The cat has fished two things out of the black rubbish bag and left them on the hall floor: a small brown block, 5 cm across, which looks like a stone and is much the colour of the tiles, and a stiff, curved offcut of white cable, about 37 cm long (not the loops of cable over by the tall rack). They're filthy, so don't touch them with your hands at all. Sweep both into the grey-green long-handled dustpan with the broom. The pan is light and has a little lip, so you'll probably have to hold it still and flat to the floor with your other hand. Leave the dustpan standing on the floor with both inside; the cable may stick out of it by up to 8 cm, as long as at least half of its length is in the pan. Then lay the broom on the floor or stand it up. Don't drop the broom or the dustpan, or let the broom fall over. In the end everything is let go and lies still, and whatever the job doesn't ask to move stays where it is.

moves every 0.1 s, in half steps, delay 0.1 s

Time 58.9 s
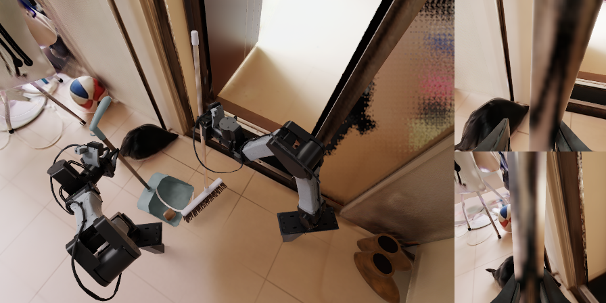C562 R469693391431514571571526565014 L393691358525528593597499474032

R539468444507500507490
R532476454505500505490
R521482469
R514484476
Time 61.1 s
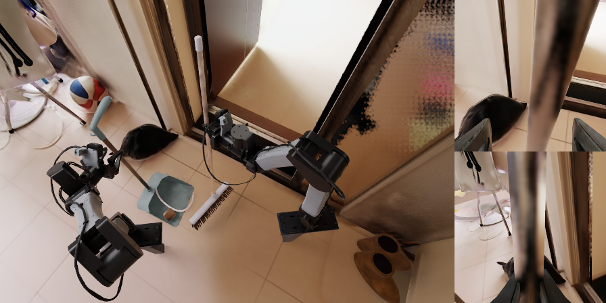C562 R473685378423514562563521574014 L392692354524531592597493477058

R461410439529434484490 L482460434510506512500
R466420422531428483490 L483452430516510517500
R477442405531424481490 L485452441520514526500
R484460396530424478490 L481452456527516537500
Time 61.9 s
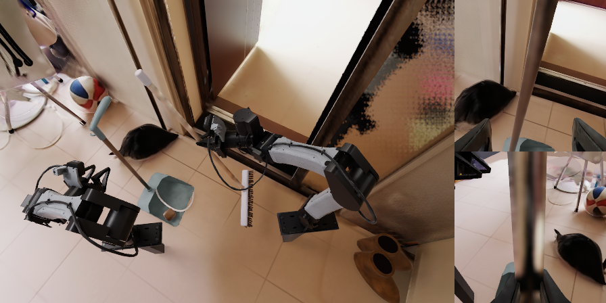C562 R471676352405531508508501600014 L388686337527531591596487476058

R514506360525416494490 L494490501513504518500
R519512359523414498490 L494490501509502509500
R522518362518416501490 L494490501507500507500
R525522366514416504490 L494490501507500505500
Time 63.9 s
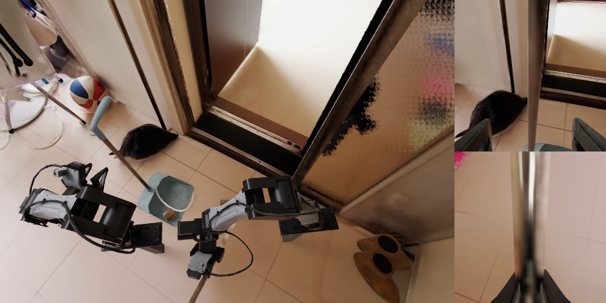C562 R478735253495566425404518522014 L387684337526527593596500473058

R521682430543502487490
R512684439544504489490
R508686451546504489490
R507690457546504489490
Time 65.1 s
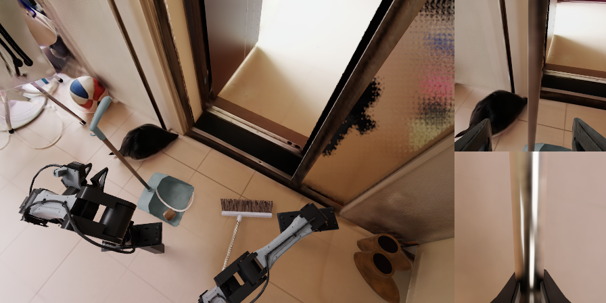C562 R477809222498597477405505530014 L387684337526527593596500473058

R527594535521500493490
R527580533517500495490
R533568534515500492490
R535564534513498492490
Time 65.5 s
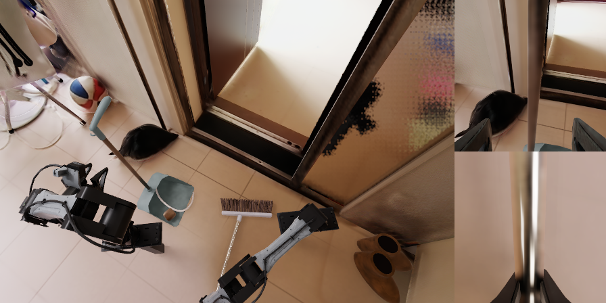C562 R476818222498599484405503531014 L387684337526527593596500473058

R535556534511498492490
R535550534509498491490
R537548532509498491490
R537548532510498489490
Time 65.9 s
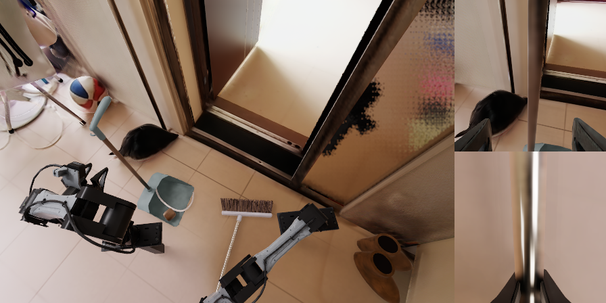C562 R476820222497599485405502531014 L387684337526527593596500473058

R537546532510498489490
R537546532509498491490
R534540530508498491490
R528530527507498493490
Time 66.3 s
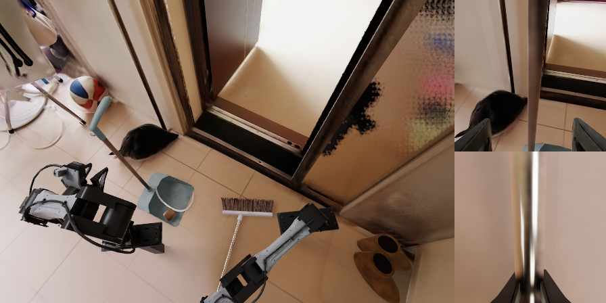C562 R478823224499599487405503531014 L387684337526527593596500473058

R518520517503498494490
R511508510
R505502505
R506502503
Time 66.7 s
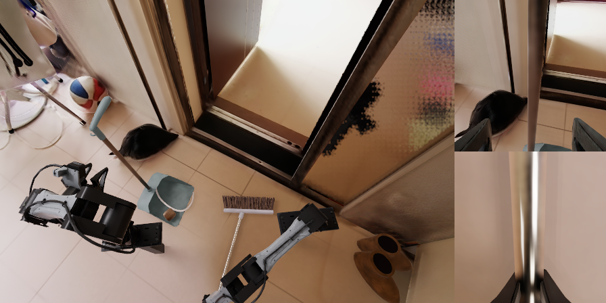C562 R480826225500599489405503531014 L387684337526527593596500473058

R506502501
R506502501
R504500501
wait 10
R504500501500500500536
R502500500500500500536
R500502502502500502524
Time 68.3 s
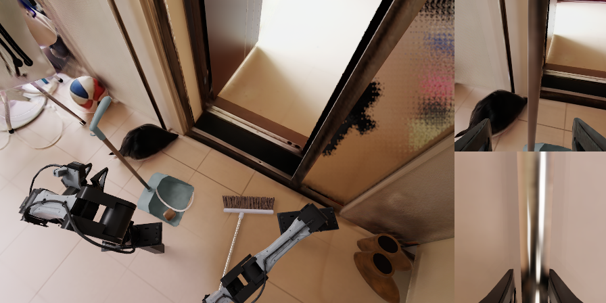C562 R483825224505599487405508530047 L387684337526527593596500473058

R485504508505502507500
R484504510505502509500
R481504507505502509500
R482504509505502509500
R485504508505502509500
R485494508503502507500
R486484510503502507500
R488456510503502507500
R488428512505502505500
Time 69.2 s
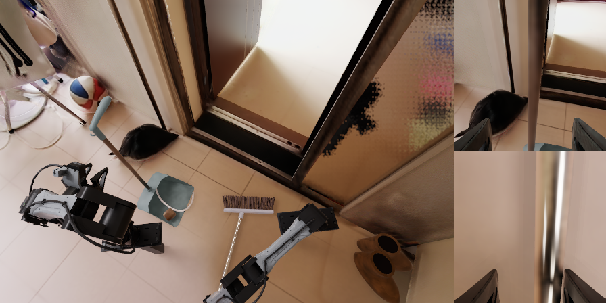C562 R484825226504599489405508530048 L387684337526527593596500473058

R478396500501502506500
R455364477494502511500
R442358460490500515500
R442370460487500516500
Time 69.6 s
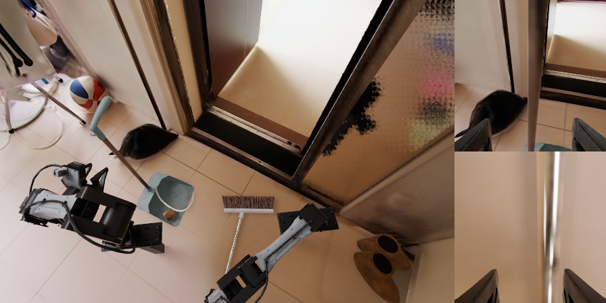C562 R488816232507600495405509531048 L387684337526527593596500473058

R454402470490500513500
R467428479492500509500
R471446479493500507500
R469452479492500509500
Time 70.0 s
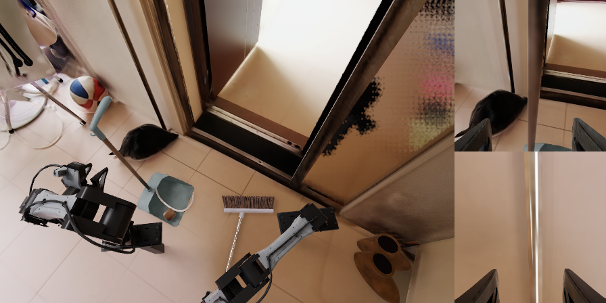C562 R485807230505600493405507531048 L387684337526527593596500473058

R466450474492500509500
R464450474492500509500
R460448471490500511500
R460448469490500511500
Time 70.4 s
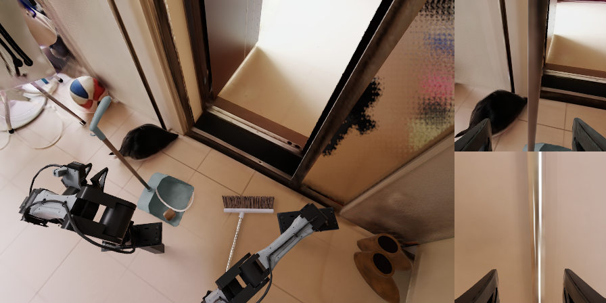C562 R485807230505600493405507531048 L387684337526527593596500473058

R466454474492500509500
R479470482495500505500
R493490493
hold
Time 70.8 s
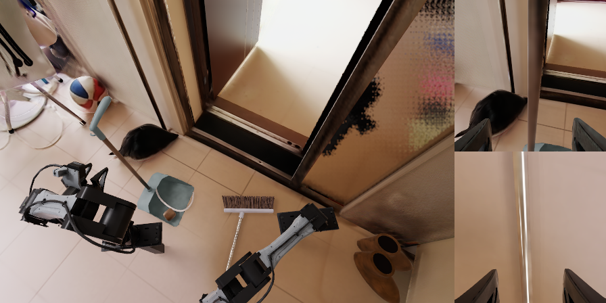C562 R481801227501599490405504531048 L387684337526527593596500473058

hold
hold
hold
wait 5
R504504501
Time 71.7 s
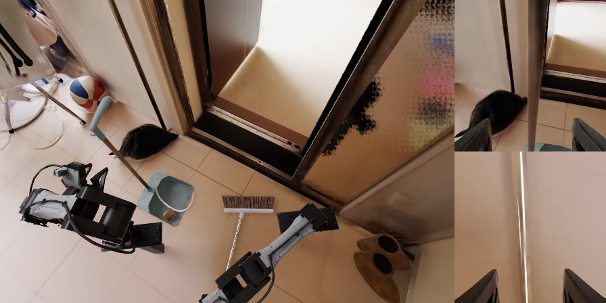C562 R480800227501599489405504531048 L387684337526527593596500473058

R504504501
R504504501
R504504501
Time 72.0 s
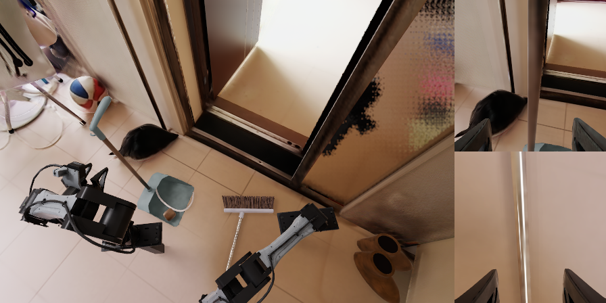C562 R480800227501599489405504531048 L387684337526528593596500473058

done
